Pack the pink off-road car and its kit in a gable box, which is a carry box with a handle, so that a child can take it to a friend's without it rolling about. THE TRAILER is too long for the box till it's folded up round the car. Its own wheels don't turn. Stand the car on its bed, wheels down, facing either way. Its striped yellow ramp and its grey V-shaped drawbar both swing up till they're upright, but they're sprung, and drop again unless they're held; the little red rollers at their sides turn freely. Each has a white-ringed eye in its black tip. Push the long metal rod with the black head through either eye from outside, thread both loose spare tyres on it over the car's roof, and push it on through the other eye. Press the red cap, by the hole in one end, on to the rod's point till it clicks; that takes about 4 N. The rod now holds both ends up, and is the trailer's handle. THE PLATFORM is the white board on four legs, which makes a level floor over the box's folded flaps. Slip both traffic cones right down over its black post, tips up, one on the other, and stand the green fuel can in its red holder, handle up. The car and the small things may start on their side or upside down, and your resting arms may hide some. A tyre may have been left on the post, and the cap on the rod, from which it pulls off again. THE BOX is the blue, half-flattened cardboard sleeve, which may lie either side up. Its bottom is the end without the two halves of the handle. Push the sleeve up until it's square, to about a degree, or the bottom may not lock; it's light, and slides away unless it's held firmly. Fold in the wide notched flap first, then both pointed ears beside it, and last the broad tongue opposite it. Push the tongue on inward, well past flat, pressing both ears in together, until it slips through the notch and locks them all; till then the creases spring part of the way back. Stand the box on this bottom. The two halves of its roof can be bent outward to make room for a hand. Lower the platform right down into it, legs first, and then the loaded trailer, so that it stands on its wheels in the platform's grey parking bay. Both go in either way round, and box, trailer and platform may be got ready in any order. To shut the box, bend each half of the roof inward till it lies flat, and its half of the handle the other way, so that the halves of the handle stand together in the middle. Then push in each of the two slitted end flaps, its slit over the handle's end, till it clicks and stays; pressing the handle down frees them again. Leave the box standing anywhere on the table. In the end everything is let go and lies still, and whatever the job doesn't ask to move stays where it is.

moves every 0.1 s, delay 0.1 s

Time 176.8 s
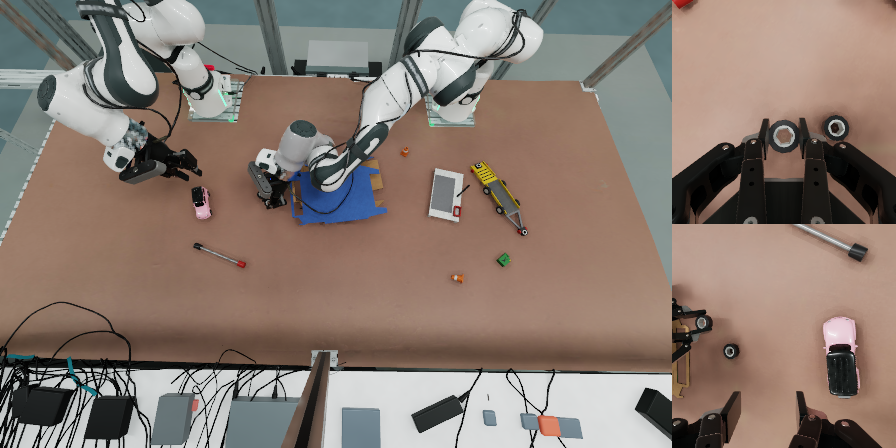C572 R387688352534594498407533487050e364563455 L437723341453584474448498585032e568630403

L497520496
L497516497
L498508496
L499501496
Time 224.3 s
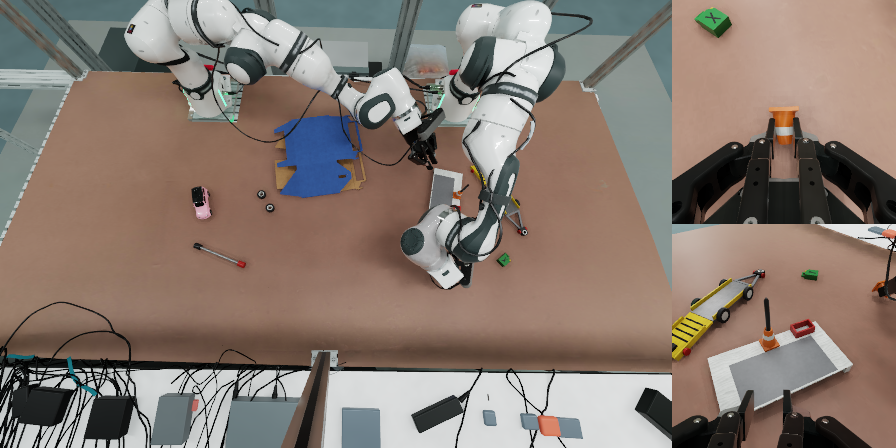C572 R588707373560563450435501424028e441641432 L608727279565575487473507404020e603617384

L506485534527509502490
L507488534528509503490
L508490534528510504490
L507489533528510505490
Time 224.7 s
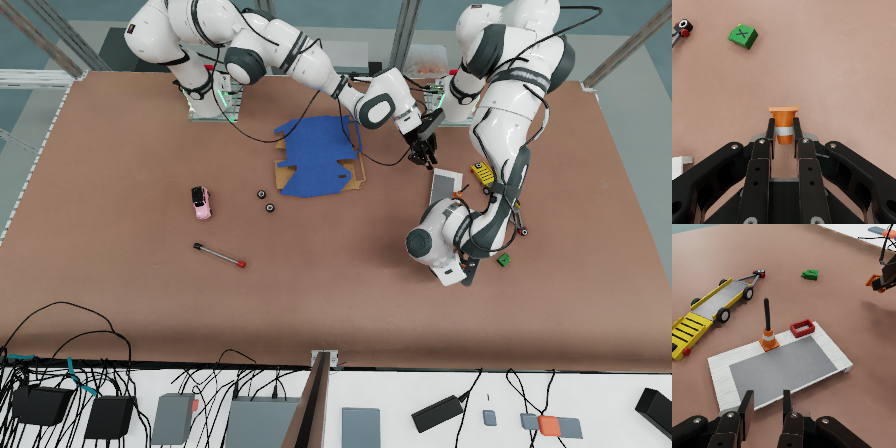C572 R588707373560563450435501424028e441641432 L609721288565576501465531412020e605612385

L507489533527510506490
L506487533527510507490
L506487533527510508490
L506486533526510509490
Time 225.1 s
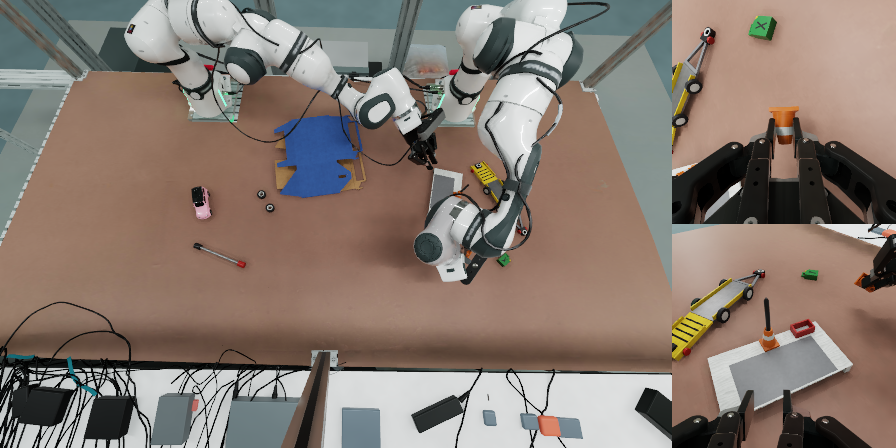C572 R588707373560563450435501424028e441641432 L610718297563577513456549425020e607610386

L506486532526509510490
L506486532526509511490
L506486532526509512490
L506486531525509513490
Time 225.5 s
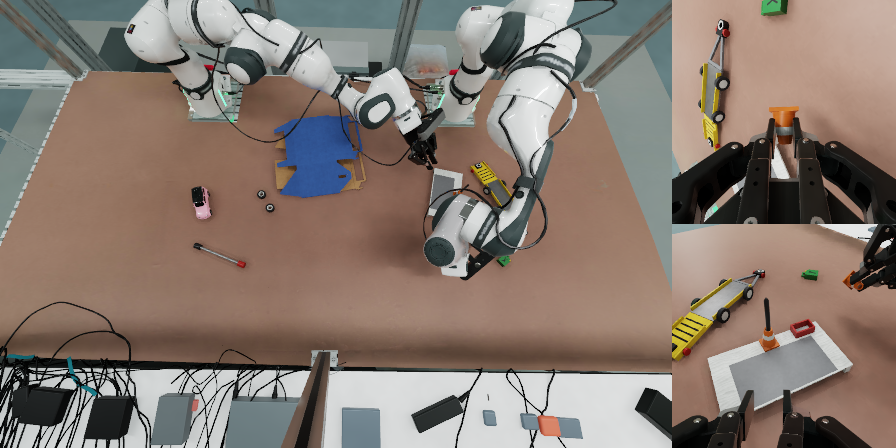C572 R588707373560563450435501424028e441641432 L612713308558576530444564447020e610607386

L506486531524509514490
L506486531524509515490
L506485531524509515490
L505485532523509516490
